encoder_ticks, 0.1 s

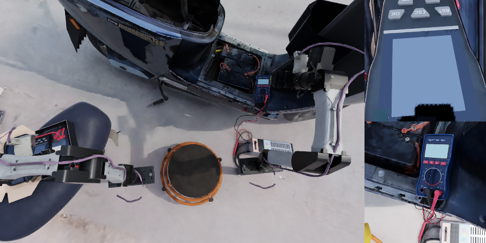R joints -12 77 90 -72 -3 -6, 303 -363 253, 51 -5 -86, -8 -100 1, 84. L joints 86 96 85 -72 23 73, 87 629 134, 39 7 -92, 21 -98 2, 76. Camera -84 137 953, 32 -8 -94, -9 -99 6
1915,2922,3069,1227,2012,1980,84,3023,3143,3010,1224,2310,2874,76

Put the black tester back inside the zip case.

1915,2922,3069,1227,2012,1980,85,3017,3125,2962,1236,2275,2865,56
